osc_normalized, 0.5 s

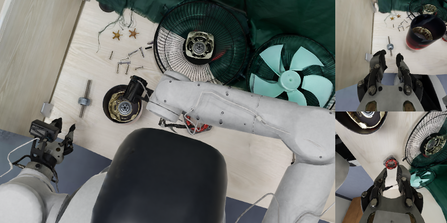R 329 28 174, 10 1 -99, 98 -17 10, 26. L 191 306 128, 88 -7 -47, -8 -100 0, 26. Camera 135 -12 1321, 15 4 -99, 27 -96 0

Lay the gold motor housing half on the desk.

[-0.073, 0.383, -0.014, -0.007, 0.070, -0.393, 0.48, 0.000, 0.000, 0.000, 0.000, 0.000, 0.000, 0.56]
